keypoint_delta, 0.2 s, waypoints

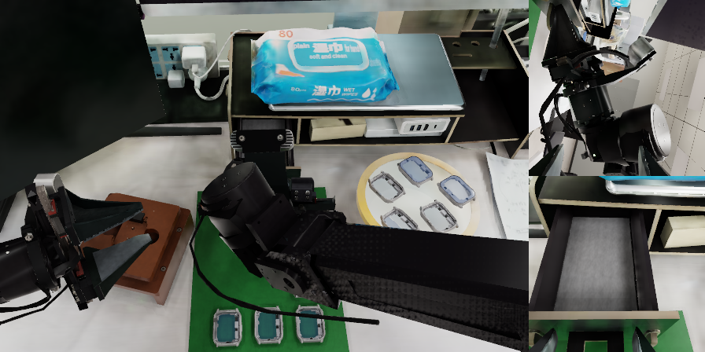R 3 514 369, 0 52 86, 100 -2 1, 46. L -137 423 244, 89 10 45, -1 -98 22, 48. Camera 604, 0 80 60, 100 0 0

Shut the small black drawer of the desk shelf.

R498500536502498500493499501 L493498500501496500501505498
